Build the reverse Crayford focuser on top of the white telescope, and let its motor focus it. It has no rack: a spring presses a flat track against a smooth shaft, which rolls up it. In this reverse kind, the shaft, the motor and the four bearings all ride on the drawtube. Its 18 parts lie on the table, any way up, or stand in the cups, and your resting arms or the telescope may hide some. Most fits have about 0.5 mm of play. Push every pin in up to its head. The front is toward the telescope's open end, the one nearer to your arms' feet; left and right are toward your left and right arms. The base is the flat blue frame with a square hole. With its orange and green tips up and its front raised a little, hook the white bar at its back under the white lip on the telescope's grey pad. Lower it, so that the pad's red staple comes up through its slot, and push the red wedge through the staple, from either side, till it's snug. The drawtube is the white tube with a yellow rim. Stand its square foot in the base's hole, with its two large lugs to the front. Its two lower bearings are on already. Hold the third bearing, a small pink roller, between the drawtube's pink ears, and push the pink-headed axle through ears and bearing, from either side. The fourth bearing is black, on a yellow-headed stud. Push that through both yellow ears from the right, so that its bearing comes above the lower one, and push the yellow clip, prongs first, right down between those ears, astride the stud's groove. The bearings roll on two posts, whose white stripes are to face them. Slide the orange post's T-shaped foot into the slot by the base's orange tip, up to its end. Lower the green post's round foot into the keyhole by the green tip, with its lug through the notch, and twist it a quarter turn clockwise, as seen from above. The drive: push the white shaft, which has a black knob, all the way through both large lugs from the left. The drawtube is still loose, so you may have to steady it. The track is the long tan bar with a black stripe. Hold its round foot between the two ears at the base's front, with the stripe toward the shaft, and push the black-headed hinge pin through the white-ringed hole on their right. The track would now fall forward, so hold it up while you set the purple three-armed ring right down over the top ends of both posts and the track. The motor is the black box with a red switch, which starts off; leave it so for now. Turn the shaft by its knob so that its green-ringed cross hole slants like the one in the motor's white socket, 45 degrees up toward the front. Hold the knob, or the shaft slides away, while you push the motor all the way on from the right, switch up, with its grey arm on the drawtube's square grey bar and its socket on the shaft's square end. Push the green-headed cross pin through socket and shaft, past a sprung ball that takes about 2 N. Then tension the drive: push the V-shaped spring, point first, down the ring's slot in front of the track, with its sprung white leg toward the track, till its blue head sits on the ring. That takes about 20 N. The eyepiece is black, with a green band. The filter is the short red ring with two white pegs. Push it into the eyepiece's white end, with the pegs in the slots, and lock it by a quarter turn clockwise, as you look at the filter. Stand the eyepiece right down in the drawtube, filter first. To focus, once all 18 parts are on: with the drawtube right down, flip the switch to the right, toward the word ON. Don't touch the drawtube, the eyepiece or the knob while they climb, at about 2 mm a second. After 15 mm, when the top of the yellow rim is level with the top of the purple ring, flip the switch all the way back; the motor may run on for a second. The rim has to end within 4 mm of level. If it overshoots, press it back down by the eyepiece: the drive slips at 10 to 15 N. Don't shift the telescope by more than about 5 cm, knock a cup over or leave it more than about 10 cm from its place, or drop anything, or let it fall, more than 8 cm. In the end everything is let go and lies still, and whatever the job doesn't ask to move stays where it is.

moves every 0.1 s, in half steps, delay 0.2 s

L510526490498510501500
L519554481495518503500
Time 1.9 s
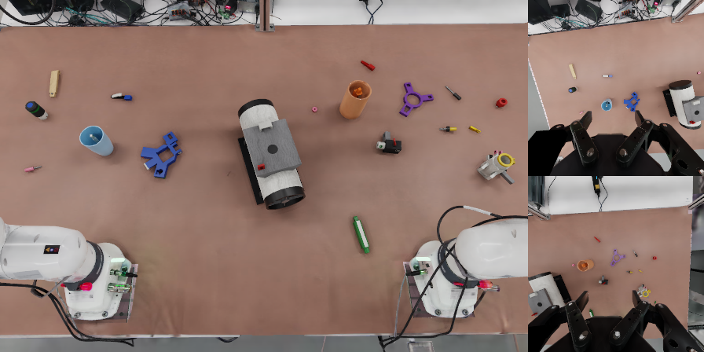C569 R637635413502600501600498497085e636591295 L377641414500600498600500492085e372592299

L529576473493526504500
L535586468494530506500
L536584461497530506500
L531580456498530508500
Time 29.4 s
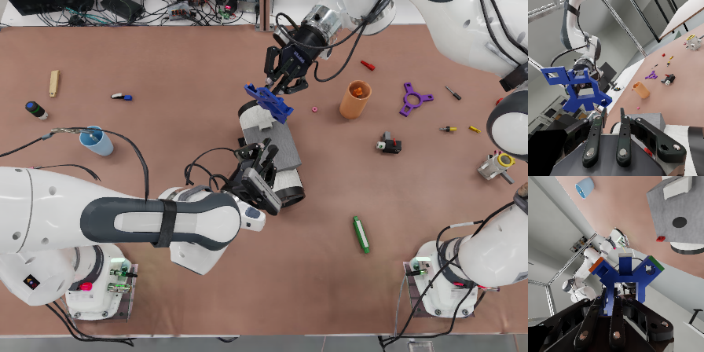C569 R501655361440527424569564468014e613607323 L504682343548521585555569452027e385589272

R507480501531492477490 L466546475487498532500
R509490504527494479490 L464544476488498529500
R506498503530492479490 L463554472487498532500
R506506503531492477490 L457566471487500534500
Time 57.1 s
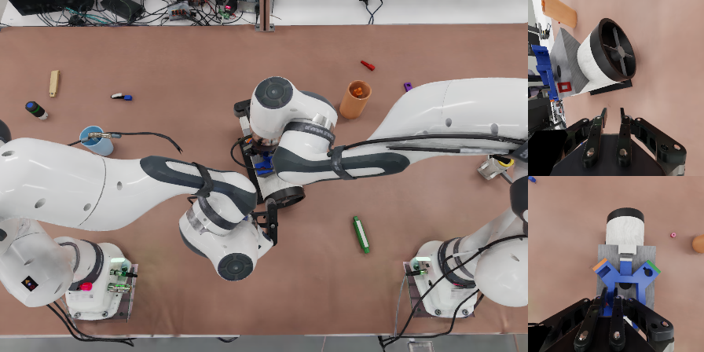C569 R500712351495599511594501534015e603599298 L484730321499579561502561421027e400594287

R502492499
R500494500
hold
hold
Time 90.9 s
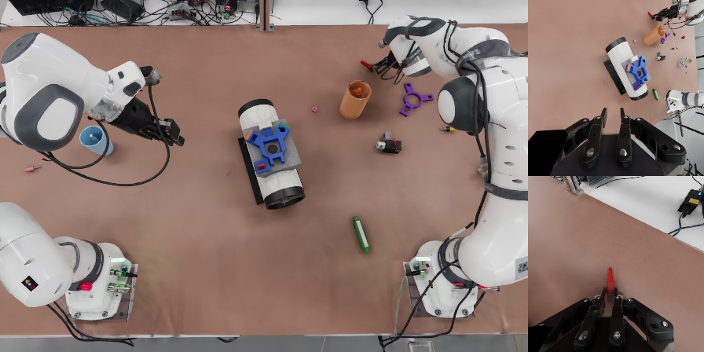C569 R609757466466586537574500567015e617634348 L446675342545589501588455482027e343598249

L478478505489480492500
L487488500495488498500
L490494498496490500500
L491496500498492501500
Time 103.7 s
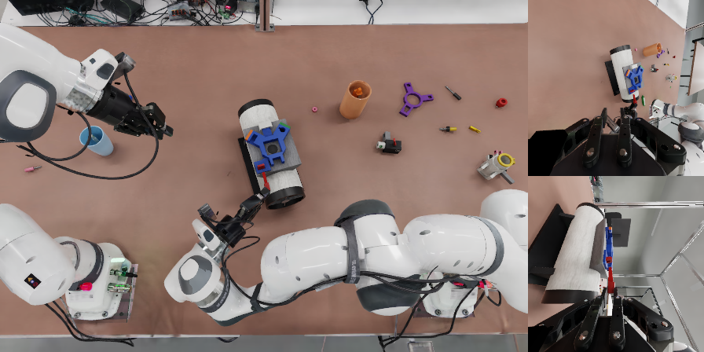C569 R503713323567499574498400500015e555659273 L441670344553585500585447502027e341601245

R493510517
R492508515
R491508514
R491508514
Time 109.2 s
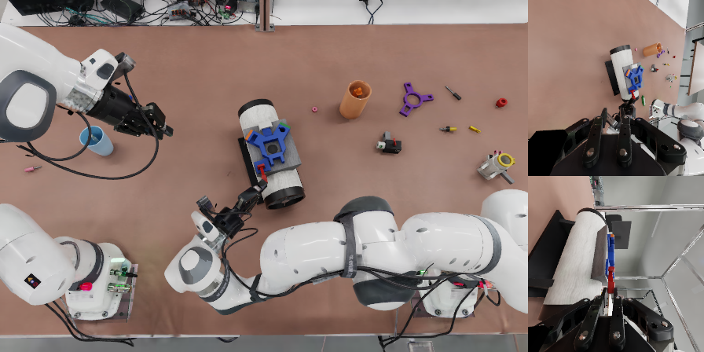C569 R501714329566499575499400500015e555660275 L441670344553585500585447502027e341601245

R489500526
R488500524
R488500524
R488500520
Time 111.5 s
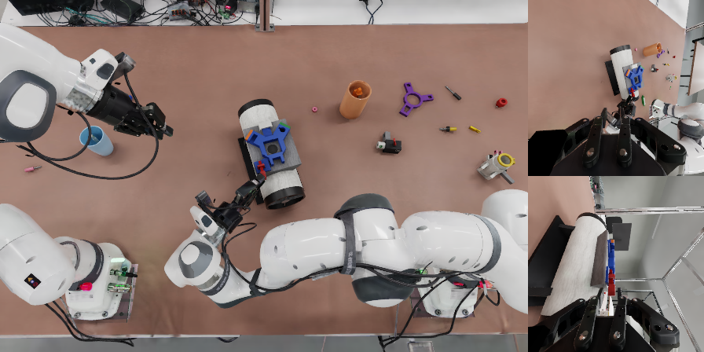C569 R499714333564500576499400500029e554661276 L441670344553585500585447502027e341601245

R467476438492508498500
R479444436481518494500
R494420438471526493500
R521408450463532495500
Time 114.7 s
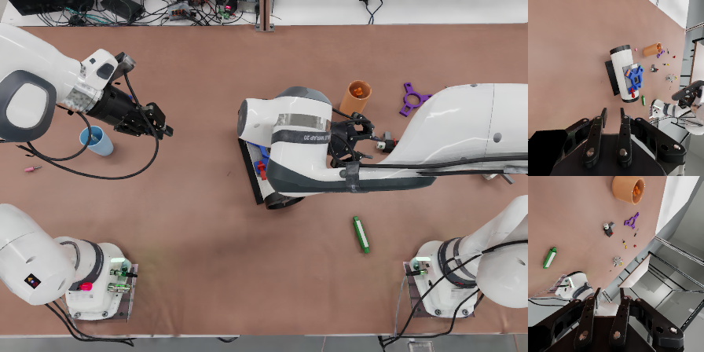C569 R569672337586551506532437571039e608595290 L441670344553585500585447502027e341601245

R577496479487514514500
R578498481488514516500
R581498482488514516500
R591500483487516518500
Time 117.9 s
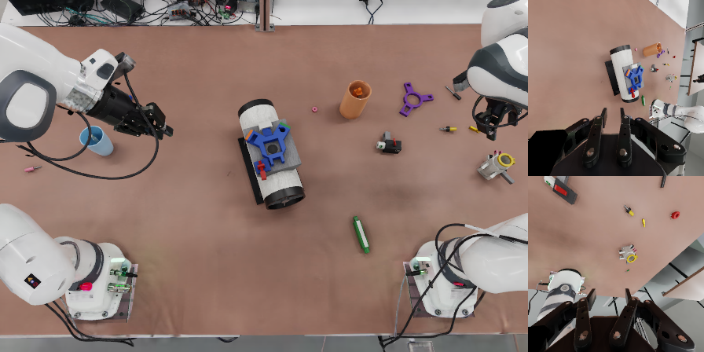C569 R658685354545582463582479553060e647590268 L441670344553585500585447502027e341601245

R553522506504514512500
R554528507503516510500
R556534511503516510500
R566542517504520512500
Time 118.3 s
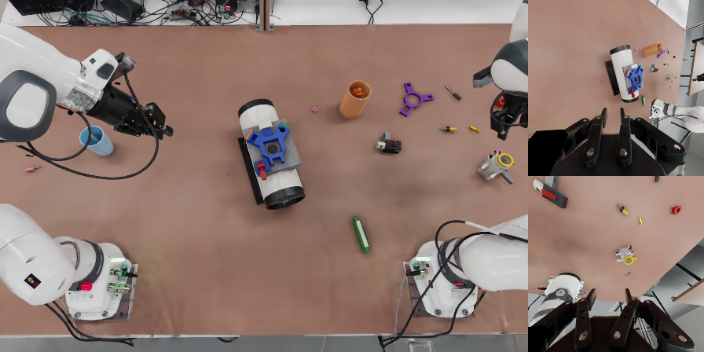C569 R668689355536586463587484546060e649590268 L441670344553585500585447502027e341601245

R551534511501516511500
R551538511501518511500
R549542515504520512500
R554550521508524514500
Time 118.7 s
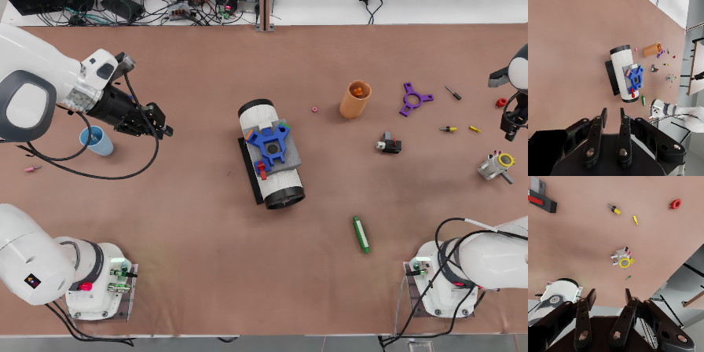C569 R678695357528589464591487540060e649590270 L441670344553585500585447502027e341601245

R536538517505522513500
R533546514506524515500
R527554517508526514500
R530562518509528516500
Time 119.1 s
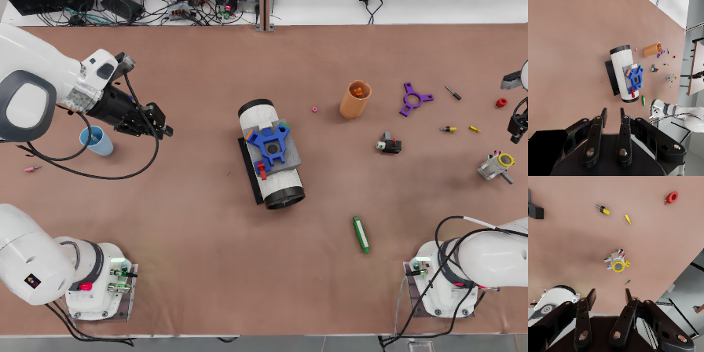C569 R688703358520592466594491531060e649590275 L441670344553585500585447502027e341601245

R524552515507524512500
R516550509506522511500
R505546509506522511500
R498542508506520511500
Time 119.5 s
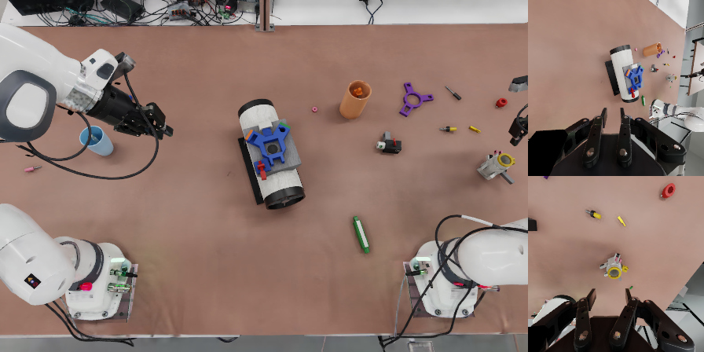C569 R694712359513594469597494522060e649590281 L441670344553585500585447502027e341601245

R497538506506518511500
R496532505505516509500
R494526506505514509500
R494524506504514507500
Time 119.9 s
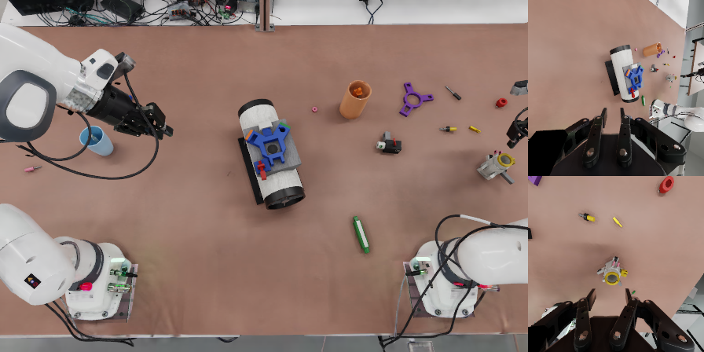C569 R695717360509595471599496517060e648590285 L441670344553585500585447502027e341601245

R492522506504514507500
R494522506504514507500
R493522504504514507500
R493516504504512507500
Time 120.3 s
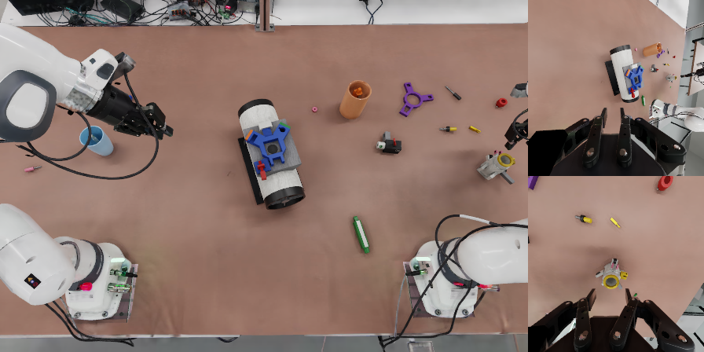C569 R696721360507596473599497513060e648590287 L441670344553585500585447502027e341601245

R491510505502510508500
R489504506501508506500
R488502507501508506500
R488502507501508506500
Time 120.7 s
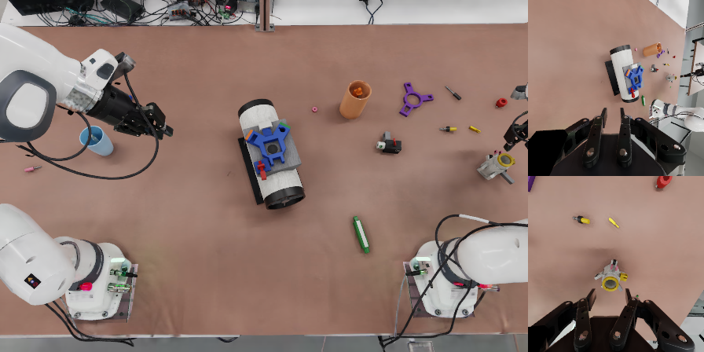C569 R696723360506596474599497511060e648590289 L441670344553585500585447502027e341601245

R488502507501508506500
R491500505500506504500
R497500504
R500498504
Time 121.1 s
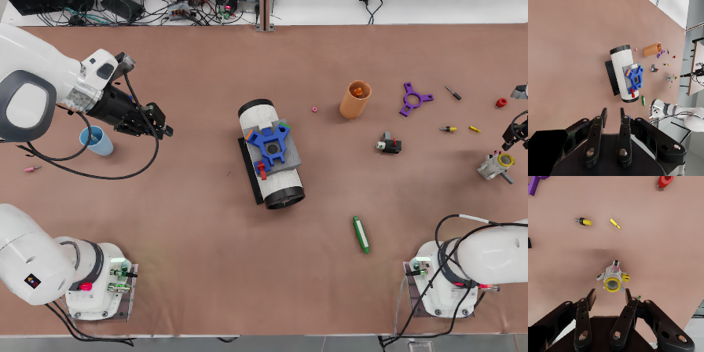C569 R695723360503597475600499509060e647590289 L441670344553585500585447502027e341601245

R502496504
R502496504
hold
hold
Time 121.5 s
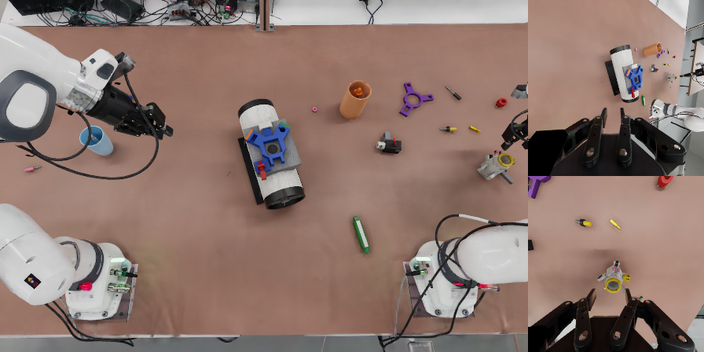C569 R695723361502597475600500508060e647590290 L441670344553585500585447502027e341601245

hold
hold
hold
hold
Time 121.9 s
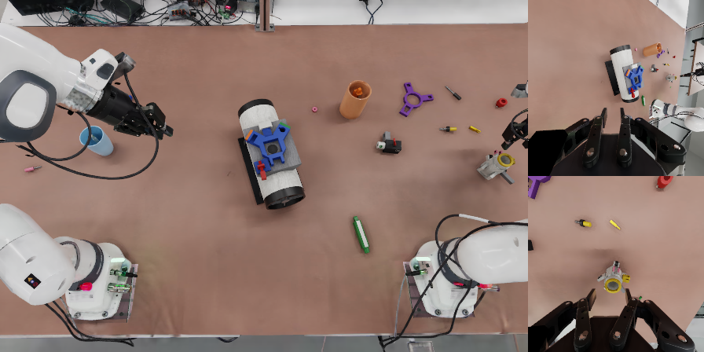C569 R695723361502597474600500508060e647590290 L441670344553585500585447502027e341601245

hold
R501524488
R501544481
R503560476
R501560477
R503556480
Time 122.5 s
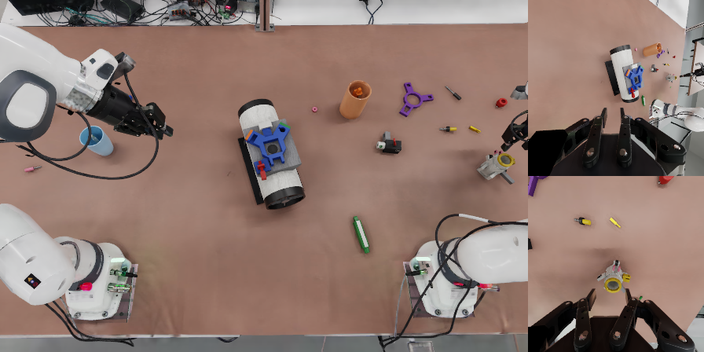C569 R695726359501596474600501508060e647591292 L441670344553585500585447502027e341601245

R501546486
R501538488
R500534491
R500530491
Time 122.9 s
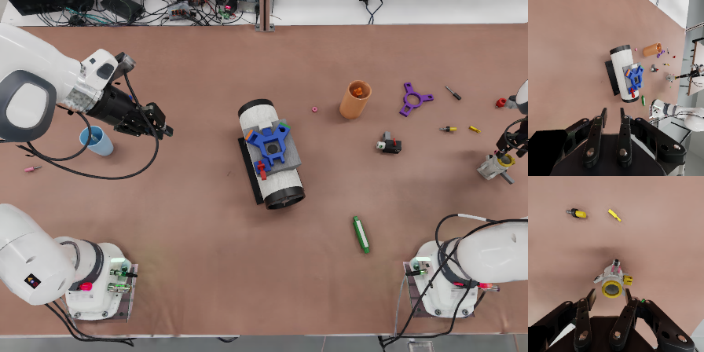C569 R695732357502596473600500508060e646592296 L441670344553585500585447502027e341601245

R500524491
R500522491
R498524492
R499524494
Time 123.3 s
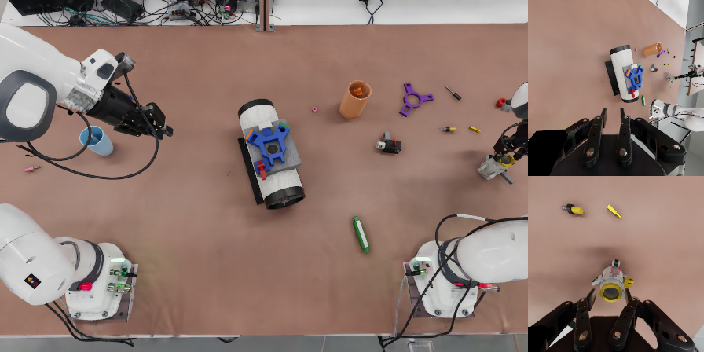C569 R696735356502596472600500508060e645592299 L441670344553585500585447502027e341601245

R499520494
R500514496
R498510496
R498508496
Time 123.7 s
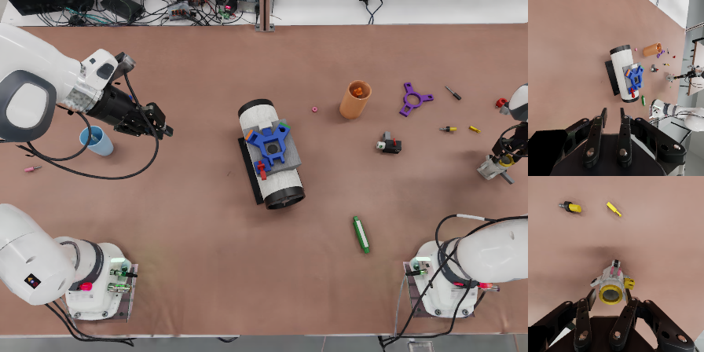C569 R696737355502596473600500508060e645593300 L441670344553585500585447502027e341601245

R497506499
R497506499
R496506497
R498504496
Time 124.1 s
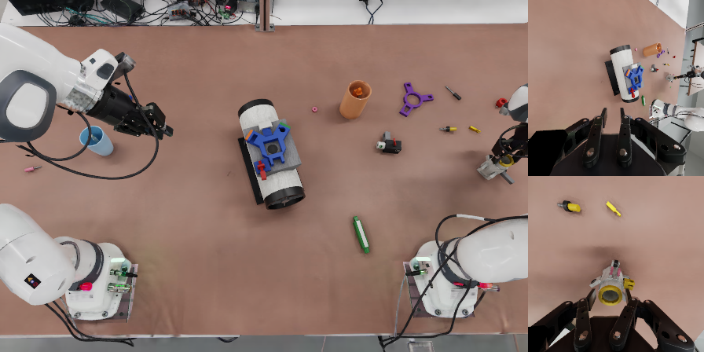C569 R696738355502596473600500508060e645593301 L441670344553585500585447502027e341601245

R496500497
hold
R496496502
R495496503
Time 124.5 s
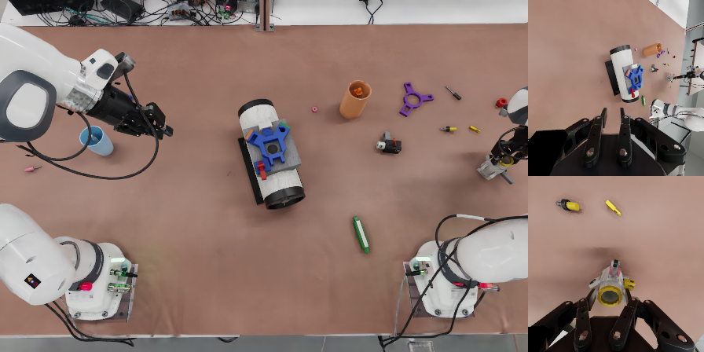C569 R696739355502596474600500508060e645593301 L441670344553585500585447502027e341601245

R495496503
R495496503
R496496502500500500460
R496496502500500500460
R496496502500500500460
R498496501500500500460
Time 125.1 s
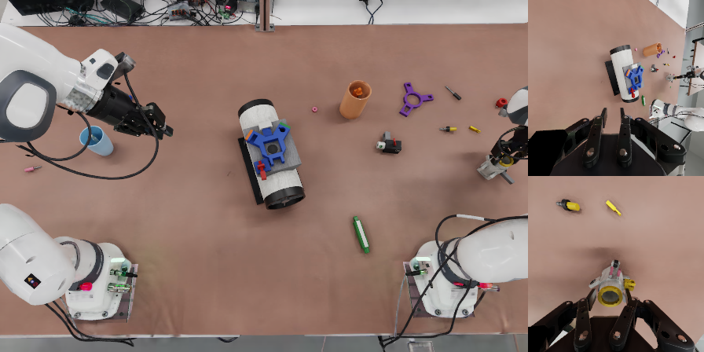C569 R696739355502597474600500508054e645593301 L441670344553585500585447502027e341601245

R499496498500500500460
R499498498500500500460
hold
hold
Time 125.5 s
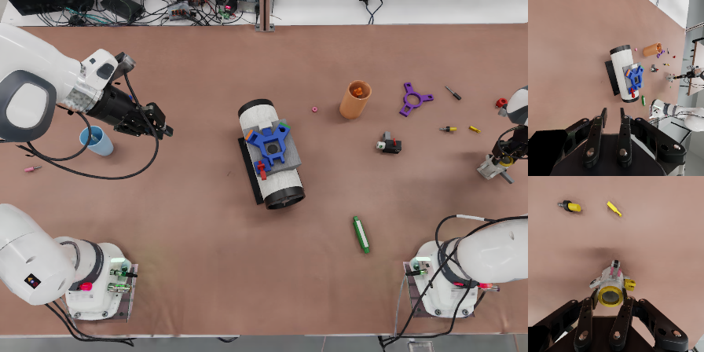C569 R696739355502597474600500508048e645593301 L441670344553585500585447502027e341601245

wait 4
R501466497
R500432496499496498490
R481392499499486498490
R460364506503476501490
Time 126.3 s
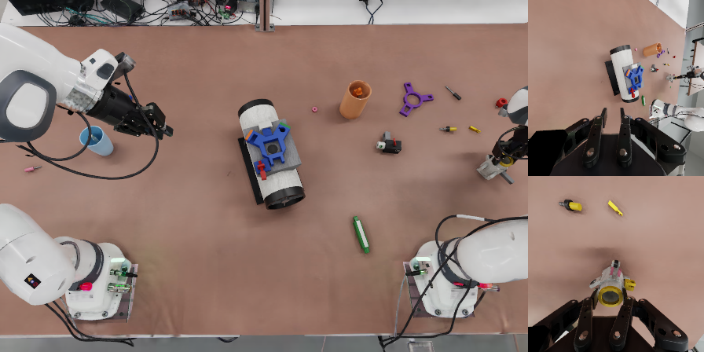C569 R695737354503596473600500509048e646592296 L441670344553585500585447502027e341601245

R430358508505472502490
R407364509507470501490
R387382506506472499490
R377400503504472498490
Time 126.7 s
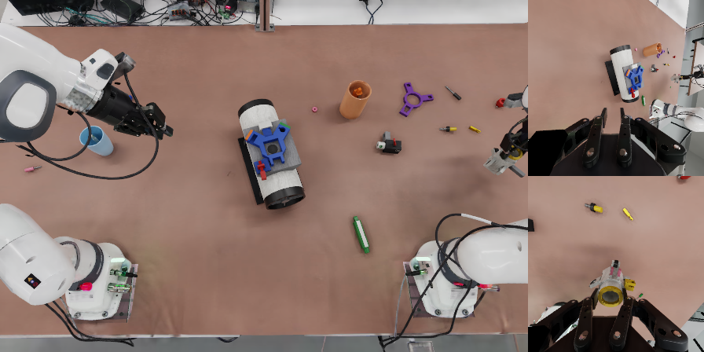C569 R687718355505596473597502523048e650590278 L441670344553585500585447502027e341601245

R386426500502476495490
R402442500501480493490
R414454501501484493490
R442470502500490496490
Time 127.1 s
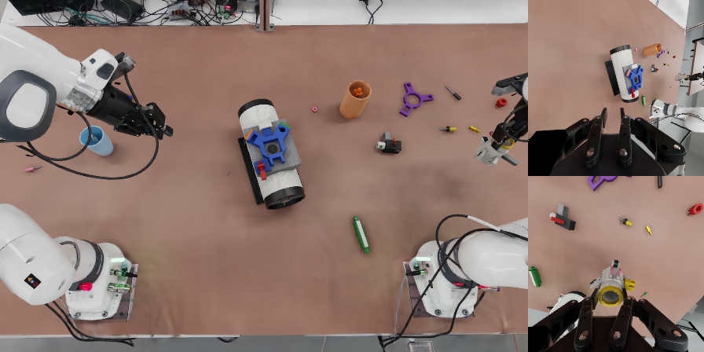C569 R671705355507597476594502535048e652592262 L441670344553585500585447502027e341601245

R440472503500492496490
R430470501499492498490
R413464503499490498490
R424470502500494500490
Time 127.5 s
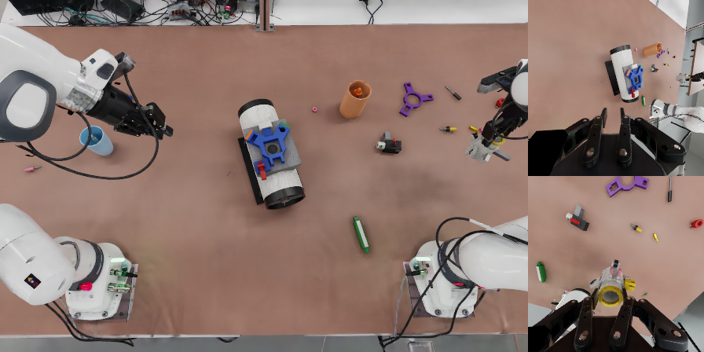C569 R661700355511597477591500542048e653593258 L441670344553585500585447502027e341601245

R420468504500494500490
R418468503500494500490
R407464504498492501490
R424470507498494501490
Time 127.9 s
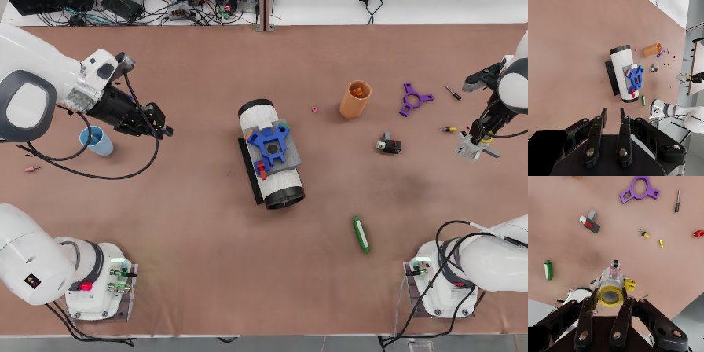C569 R650696355513597477588499547048e654593257 L441670344553585500585447502027e341601245

R421468509498494501490
R416468509498494501490
R404466508498492501490
R421472509500494500490
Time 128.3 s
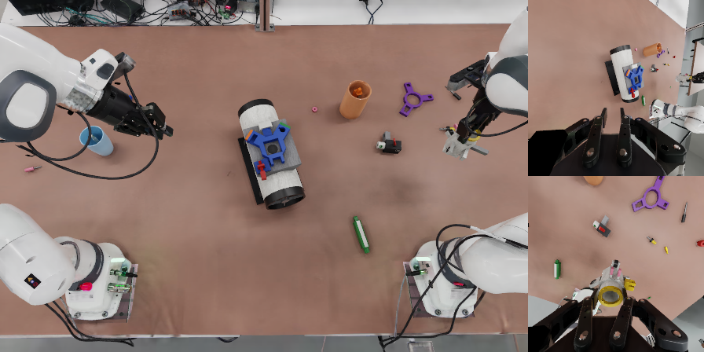C569 R639693355514597478585499552048e654593257 L441670344553585500585447502027e341601245

R418472508497494499490
R413474508497494499490e470486529
R403472509497492499490
R420478511497494499490
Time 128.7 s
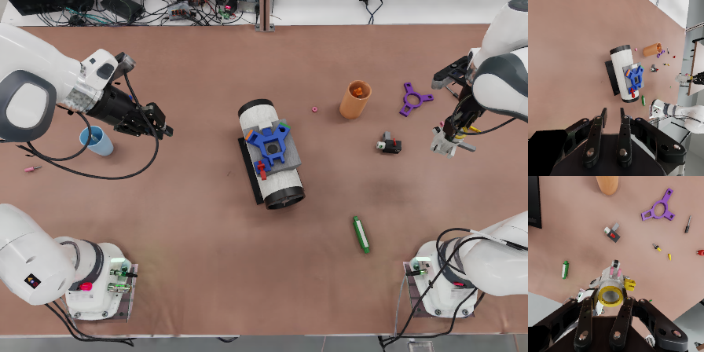C569 R627689354515597480582499557048e654593257 L441670344553585500585447502027e341601245

R414482512495494498490
R408486515495494498490
R396486517492492498490
R412490518494494497490
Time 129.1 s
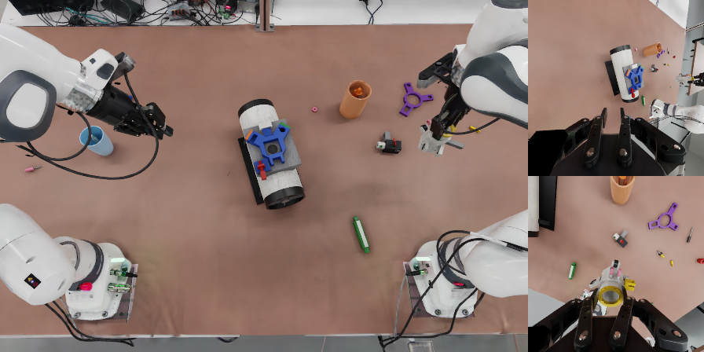C569 R617685354515597482579499561048e653593258 L441670344553585500585447502027e341601245

R407490518492494498490
R402492516492494498490
R392490515492492498490
R408494515494494497490
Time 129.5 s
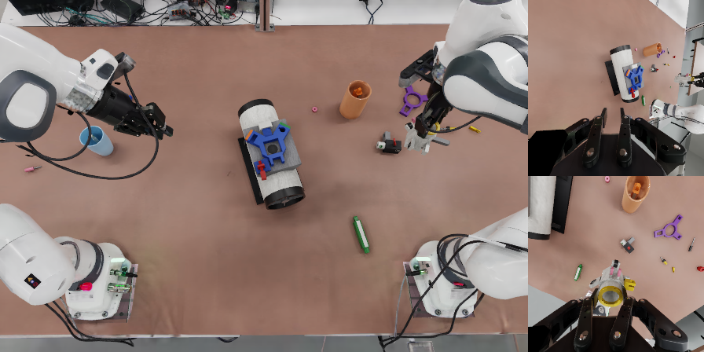C569 R606683354516597483576499565048e651591262 L441670344553585500585447502027e341601245

R404494515494494497490
R398496514492494498490
R388494512492492498490
R405498513492494498490
